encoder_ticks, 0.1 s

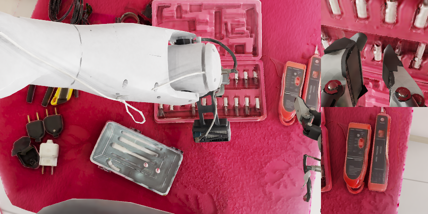R joints -90 -80 92 -127 -77 -4 64, 450 -230 163, 80 15 -59, 18 -98 0, 121. L joints -6 -84 34 -75 90 -39 -3, 456 -16 35, 23 -20 -95, -29 92 -26, 13. Camera 197 8 956, 19 6 -98, 29 -96 0
1023,1141,3090,599,1174,2001,2775,121,1978,1092,2438,1194,3073,1603,2010,13

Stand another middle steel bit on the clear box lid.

1023,1141,3090,599,1174,2001,2775,121,1987,1087,2441,1204,3077,1608,2011,13
